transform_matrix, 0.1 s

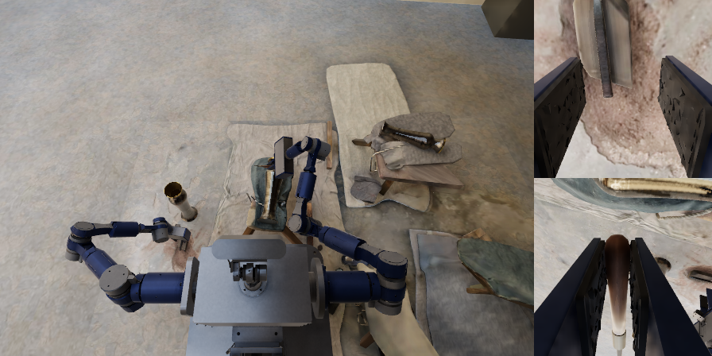R 544 -46 451, 24 42 -88, -96 0 -27, 11. L 322 428 101, 6 0 -100, -14 -99 -1, 39. Camera -120 -44 1502, 50 1 -87, 0 -100 -1
right matrix: 0.114 -0.964 0.242 0.544 -0.909 -0.003 0.418 -0.046 -0.402 -0.267 -0.876 0.451; gripper: 0.011
left matrix: 0.988 -0.144 0.057 0.322 -0.144 -0.990 -0.002 0.428 0.056 -0.006 -0.998 0.101; gripper: 0.039

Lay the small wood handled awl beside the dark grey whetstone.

right matrix: 0.113 -0.964 0.240 0.544 -0.909 -0.003 0.418 -0.046 -0.402 -0.266 -0.876 0.451; gripper: 0.000
left matrix: 0.971 -0.211 0.114 0.329 -0.210 -0.978 -0.014 0.404 0.114 -0.011 -0.993 0.147; gripper: 0.040
